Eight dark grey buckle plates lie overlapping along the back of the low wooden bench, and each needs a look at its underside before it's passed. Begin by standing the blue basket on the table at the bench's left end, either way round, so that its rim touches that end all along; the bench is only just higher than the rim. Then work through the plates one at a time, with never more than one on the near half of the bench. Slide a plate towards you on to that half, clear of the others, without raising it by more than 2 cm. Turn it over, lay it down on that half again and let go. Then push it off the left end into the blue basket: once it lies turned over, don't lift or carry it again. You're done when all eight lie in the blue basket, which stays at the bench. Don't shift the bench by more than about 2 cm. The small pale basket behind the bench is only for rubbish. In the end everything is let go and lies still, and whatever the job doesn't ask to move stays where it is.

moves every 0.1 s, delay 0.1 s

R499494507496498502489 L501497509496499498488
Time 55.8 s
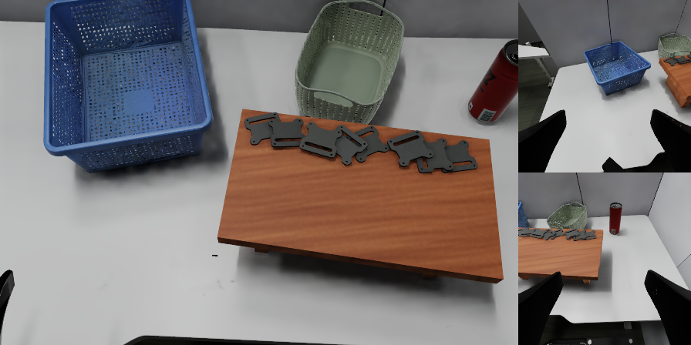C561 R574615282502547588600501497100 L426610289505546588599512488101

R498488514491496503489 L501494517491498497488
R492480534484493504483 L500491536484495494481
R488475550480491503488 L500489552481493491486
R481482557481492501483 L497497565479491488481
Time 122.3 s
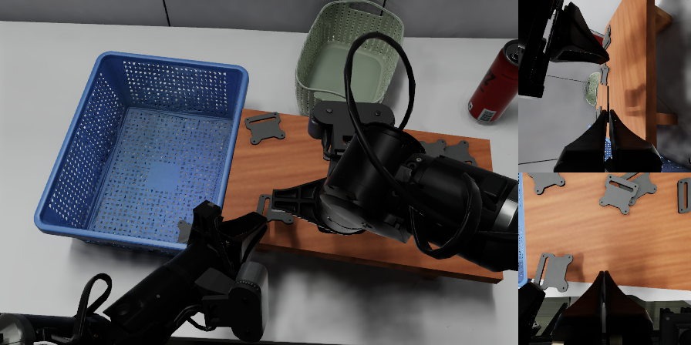C561 R519634313500596529600501497000 L499634308560531574501592460002

L495523494511506513499
R495501497497506500500 L497515495506504506499
R490503494494513501500 L498507496503502502499
R484507491495519502500 L499503497500501500540
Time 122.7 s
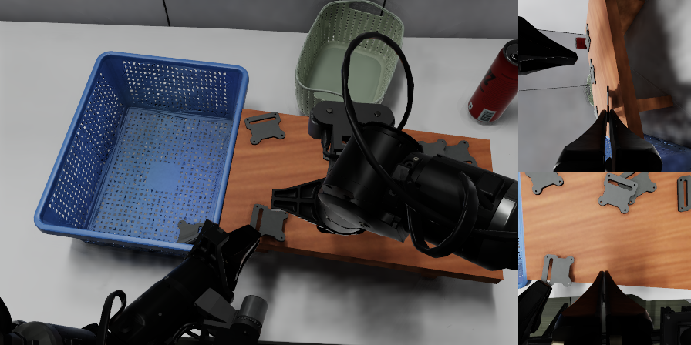C561 R519634313501596527600501493000 L497641307560531574485595473002

R481510489497522503500 L498502497499500500540
R481516488493521503500 L498502497499500500540
R482521490489519504500 L498502497499500500525
R486523492491513504500 L490499491499502500512
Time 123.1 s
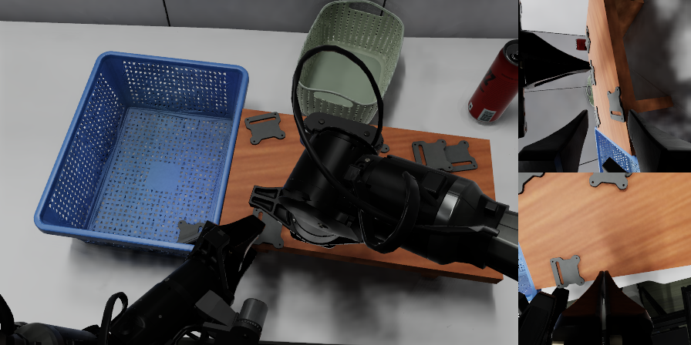C561 R513640309504598518594502467000 L497641306561531573484595473055

R491523496494508503500 L482495484499504500500
R494517499498504502500 L476492481500506500500
R496514501 L475493481500508500500
R497508501 L483496487500506501500
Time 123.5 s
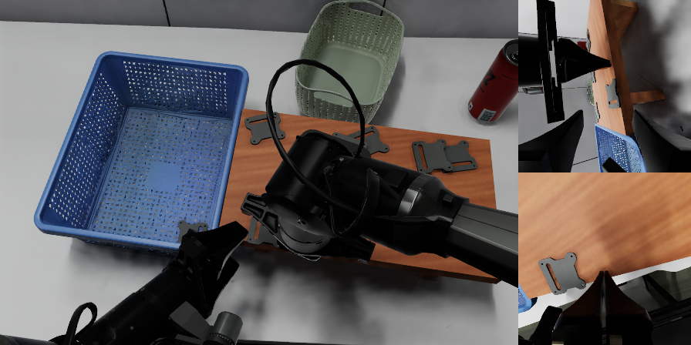C561 R512646307505599512592500461000 L491639302564530571484595474058

R497504501 L493499492500504501500
R498502501 L498500497
R498502501
R497502501
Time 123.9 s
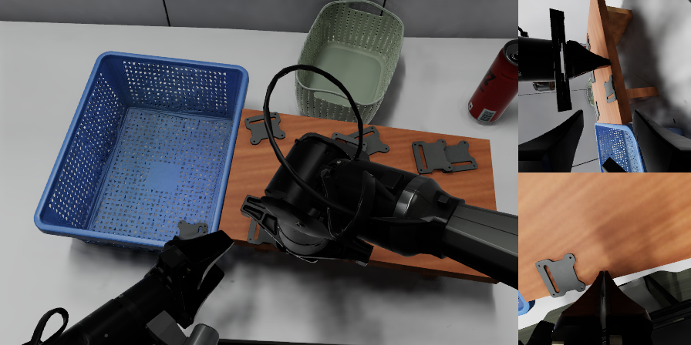C561 R512647307505599512592500461000 L488639299566531568483595474058

R498502501
R498502501
R498502501
R498502501
R498502501
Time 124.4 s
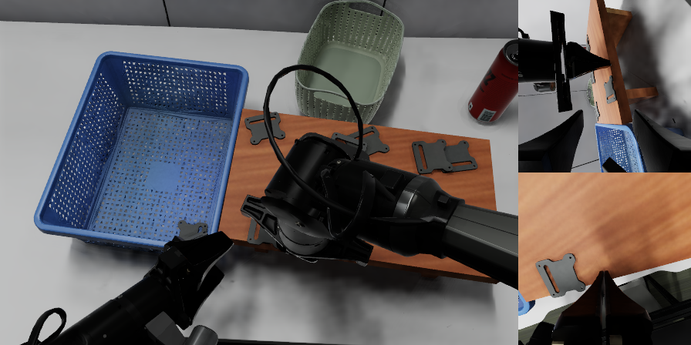C561 R512647307505599512592500461000 L488639299567531568482595475058

R498502501
R496499502 L500499493494498496500
R495496502 L500499485488495492500
R493496503502500501500 L499499475477489484500
R490496504503500501500 L499499469469484477500
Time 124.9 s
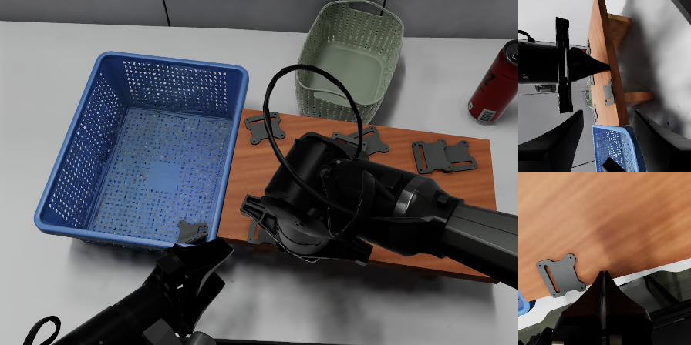C561 R511647307505599512592501460000 L488638295567532566486594468058

R489496504504499502500 L499499473461479468500
R489496505506498501500 L499498478457475462500
R486496506506497501500 L500497484456473458500
R483495508505497502500 L501495486456471456500
